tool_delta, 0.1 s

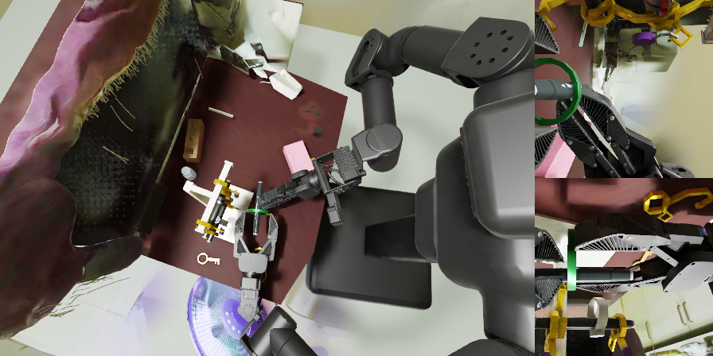R -15 741 127, -84 46 -29, -49 -87 4, 14. L -27 764 100, 9 -2 100, 100 2 -9, 71. Camera 859, 0 97 26, 100 0 0

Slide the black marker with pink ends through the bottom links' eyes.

R500500500500500500486 L499501500500500500507
